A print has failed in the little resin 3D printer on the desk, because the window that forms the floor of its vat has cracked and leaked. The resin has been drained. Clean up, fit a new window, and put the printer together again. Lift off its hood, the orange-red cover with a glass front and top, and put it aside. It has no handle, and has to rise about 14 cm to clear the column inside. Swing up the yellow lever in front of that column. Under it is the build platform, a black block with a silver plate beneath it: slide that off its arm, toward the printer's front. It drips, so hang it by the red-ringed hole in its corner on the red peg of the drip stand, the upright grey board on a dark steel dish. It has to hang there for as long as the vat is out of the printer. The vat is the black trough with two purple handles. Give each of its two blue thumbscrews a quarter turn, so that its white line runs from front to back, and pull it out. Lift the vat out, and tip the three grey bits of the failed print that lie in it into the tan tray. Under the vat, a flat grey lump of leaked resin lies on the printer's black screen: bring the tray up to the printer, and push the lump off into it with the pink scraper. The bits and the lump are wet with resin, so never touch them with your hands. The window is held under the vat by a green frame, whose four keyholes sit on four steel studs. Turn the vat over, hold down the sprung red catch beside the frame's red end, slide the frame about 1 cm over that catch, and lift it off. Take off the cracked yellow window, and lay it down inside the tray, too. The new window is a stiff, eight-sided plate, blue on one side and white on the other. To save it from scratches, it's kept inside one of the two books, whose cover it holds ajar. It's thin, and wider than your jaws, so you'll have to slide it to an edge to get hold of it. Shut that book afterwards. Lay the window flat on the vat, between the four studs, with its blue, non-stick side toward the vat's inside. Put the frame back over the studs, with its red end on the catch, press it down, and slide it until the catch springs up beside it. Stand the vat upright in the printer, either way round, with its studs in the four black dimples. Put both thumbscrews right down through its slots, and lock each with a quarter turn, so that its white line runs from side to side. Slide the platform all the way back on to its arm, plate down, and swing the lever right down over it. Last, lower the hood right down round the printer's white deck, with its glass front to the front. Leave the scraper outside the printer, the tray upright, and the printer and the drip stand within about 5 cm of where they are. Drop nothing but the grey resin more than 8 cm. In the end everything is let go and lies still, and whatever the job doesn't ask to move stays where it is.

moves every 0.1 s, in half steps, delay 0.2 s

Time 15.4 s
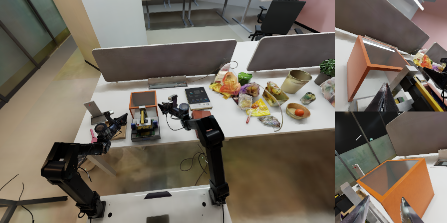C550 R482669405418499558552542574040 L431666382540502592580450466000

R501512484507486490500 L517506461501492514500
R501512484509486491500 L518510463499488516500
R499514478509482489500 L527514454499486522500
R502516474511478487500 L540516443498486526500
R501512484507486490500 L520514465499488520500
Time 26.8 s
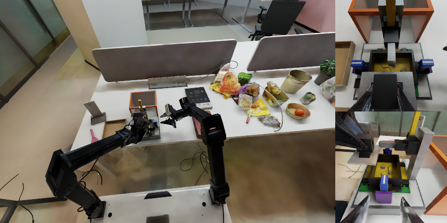C550 R483681380405531490489499599040 L454672363491564576600502510028

L482502475495530518490
L480502475494538524490
L481498479496540524490
L483500481496540524490
L483500483496540524490
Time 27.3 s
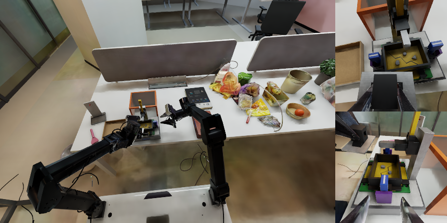C550 R483681380405531490489499599040 L447672356497567574598516490028

L477500488498540524490
L472500492500540526490
L466500500504540526490
L463498508508540527490
L455496517512538529490
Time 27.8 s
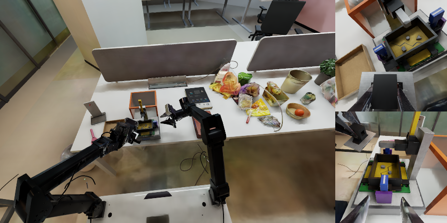C550 R483681380405531490489499599040 L439674353504570572586534463028

L452494525514538529490
L448492533518538529490
L445492536520538529490
L470490526517526517490
L472488526517526517490
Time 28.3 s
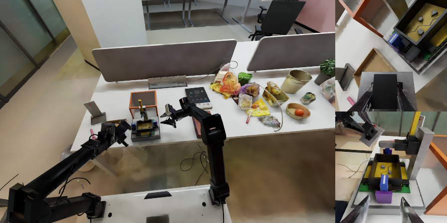C550 R483681380405531490489499599040 L423676358506566575565555447028

L460490531519532521490
L468490526517524517490
L470492528517526519490
L462492534519532521490
L468490526517522517490
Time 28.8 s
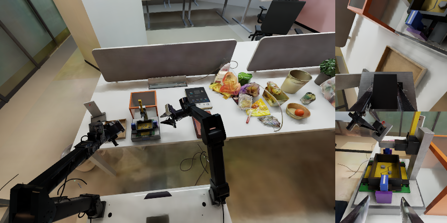C550 R483681380405531490489499599040 L414676363509560580547568444028

L470488526517526517490
L462490532519534521490
L468488526517524517490
L470482528521526519490
L462482536523534522490
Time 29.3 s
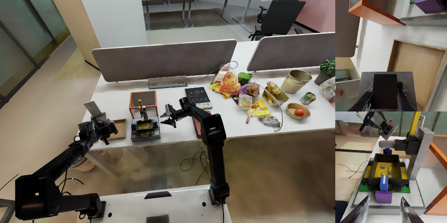C550 R483681380405531490489499599040 L401678368512555582527578444028

L468484528519524517490
L470482528519526519490
L464482534522534524490
L468484524519524519490
L470484524519526521490
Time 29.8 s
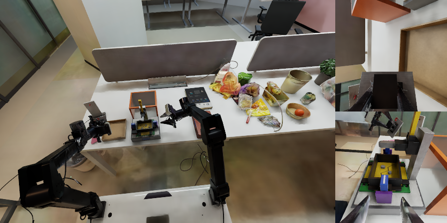C550 R483681380405531490489499599040 L390678375519549585505586449028

L462482534521534523490
L468486524517526517490
L470486522519526519490
L466486530521534523490
L469486520517526517490
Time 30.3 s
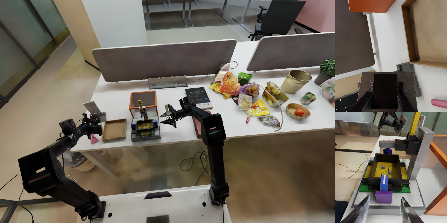C550 R483681380405531490489499599040 L380678380525545586485589457028

L469488518517526519490
L464488526519534523490
L473490518515526517490
L475492514513524515490
L481490521515528515490
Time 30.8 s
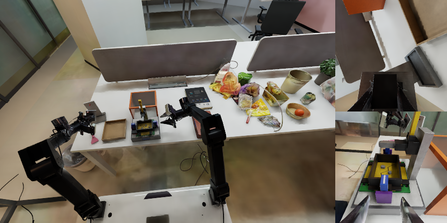C550 R483681380405531490489499599040 L367678386530541586464588470028

L479490519515526515490
L493494520511518509490
L510492525508514503490
L514492525506512500490
L515490517506510498490
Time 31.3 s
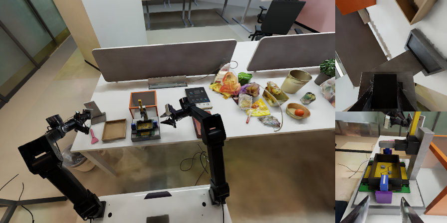C550 R483681380405531490489499599040 L361679392536540584453586479028

L513492513506508498490
L511492513506508498490
L511488517506508498490
L511488517506506498490
L511490517504506496490
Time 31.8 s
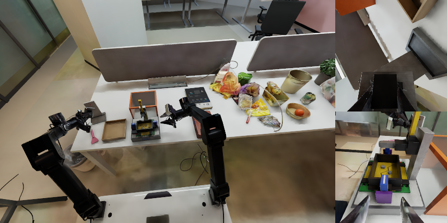C550 R483681380405531490489499599040 L362680395537540584452586481028

L509490513504504496490
L510488507504504498490
L508488503504506498490
L506488502506506498490
L508488501504506498490
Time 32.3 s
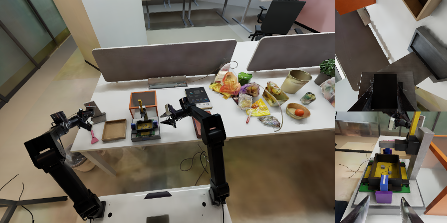C550 R483681380405531490489499599040 L362680398537540584453586481028

L508488501504506498490
L508488501504506498490
L506492500
L504496500
hold
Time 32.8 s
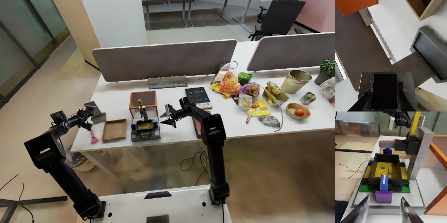C550 R483681380405531490489499599040 L363679398540538584453587483028

hold
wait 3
L506502502
L510506503
L510506503
L508508503
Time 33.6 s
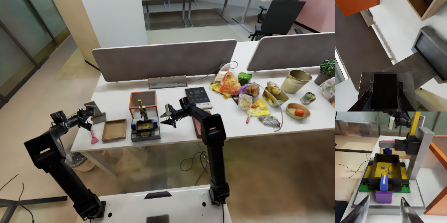C550 R483681380405531490489499599040 L363679398540537584452587484028

L504506502
L500506502
L498508504
L496510506
L493510510
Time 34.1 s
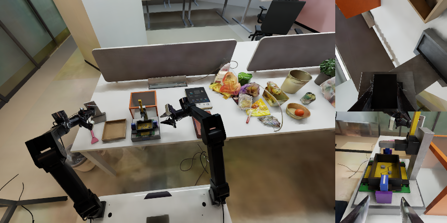C550 R483681380405531490489499599040 L365679399541537584452587485028

L493508512
L493510514
L493512514
L493514514
L493516514496496500490
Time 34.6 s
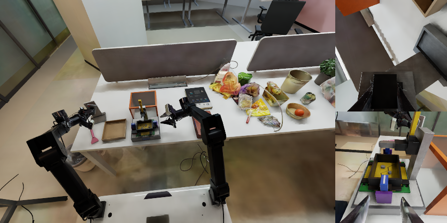C550 R483681380405531490489499599040 L363680401541536584452587486028

L493514512496494500490
L493514512496494500490
L491508515
L493510514
L493508508
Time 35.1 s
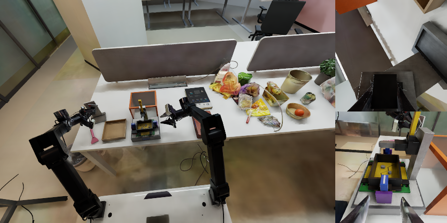C550 R483681380405531490489499599040 L363682404540537584452587485028

L496504504
L498504502
L498504502
L496504502
L498504500
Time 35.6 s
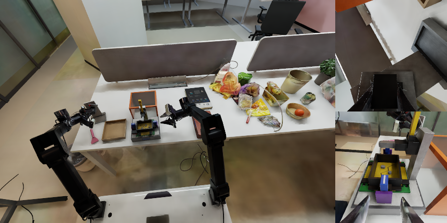C550 R483681380405531490489499599040 L362682405540537584452587484028

hold
hold
L500502500500500500525
L500502500500500500525
L500502500500500500521
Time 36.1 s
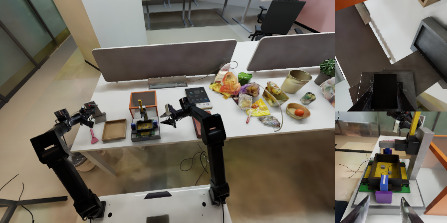C550 R483681380405531490489499599040 L362683405539537584452586484031

L500504498
L500504498
L500504498
hold
L490494473
L475482448
L475474454
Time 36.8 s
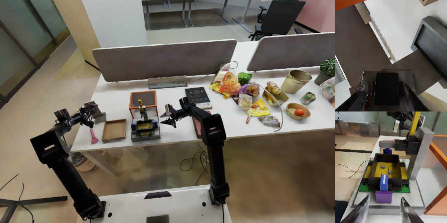C550 R483681380405531490489499599040 L362683404539538584453587483051

L487474459498496498500
L505484454493494491500
L523492457487488481500
L534498468482480475500
L538504474478476472500
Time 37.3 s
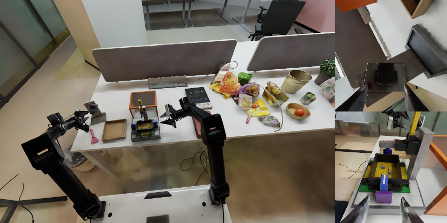C550 R483681380405531490489499599040 L360680393538540584459588477051

L540502477478476472500
L536502474480474473500
L534504474480474473500
L534504478480474473500
L532504478480472473500
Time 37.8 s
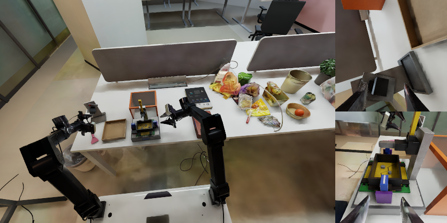C550 R483681380405531490489499599040 L371682386532547582485588455051

L527506480480470473500
L523508481480470473500
L517508483482468473500
L515508483484468475500
L509508487484466475500
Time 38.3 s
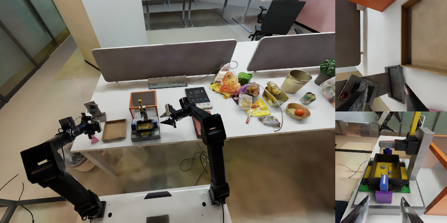C550 R483681380405531490489499599040 L378684381526554580514580441051

L507506490486466475500
L503506492486464475500
L498506494487464477500
L496506494487462477500
L496508494487462477500
